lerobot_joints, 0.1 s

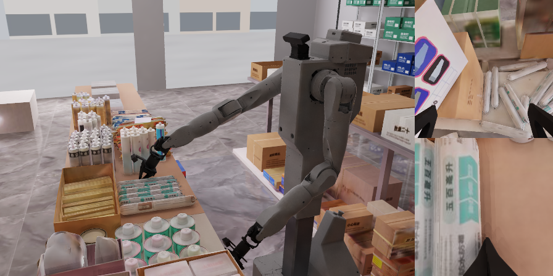R joints -64 0 55 18 -70 -37 -25, 905 -80 28, 56 -6 -83, -9 -100 1, 0. L joints 3 5 0 -54 -3 7 -3, 592 302 -298, 77 12 -63, 1 -99 -17, 89. Torso joints -107. Base. Camera 1135 1639 874, -30 -89 -34, -95 32 0
{"right_j1.pos": -63.7, "right_j2.pos": 0.2, "right_j3.pos": 54.9, "right_j4.pos": 18.0, "right_j5.pos": -70.2, "right_j6.pos": -37.3, "right_j7.pos": -25.3, "right_grip.pos": 0, "left_j1.pos": 3.2, "left_j2.pos": 5.3, "left_j3.pos": -0.3, "left_j4.pos": -54.4, "left_j5.pos": -2.8, "left_j6.pos": 7.1, "left_j7.pos": -2.9, "left_grip.pos": 99, "t1.pos": -106.8, "forward.pos": 0.0, "left.pos": 0.0, "turn_left.pos": 0.0}

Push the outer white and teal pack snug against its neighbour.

{"right_j1.pos": -63.6, "right_j2.pos": -0.1, "right_j3.pos": 54.8, "right_j4.pos": 18.6, "right_j5.pos": -70.4, "right_j6.pos": -37.8, "right_j7.pos": -25.3, "right_grip.pos": 0, "left_j1.pos": 3.2, "left_j2.pos": 5.3, "left_j3.pos": -0.3, "left_j4.pos": -54.4, "left_j5.pos": -2.8, "left_j6.pos": 7.1, "left_j7.pos": -2.9, "left_grip.pos": 99, "t1.pos": -106.8, "forward.pos": 0.0, "left.pos": 0.0, "turn_left.pos": 0.0}
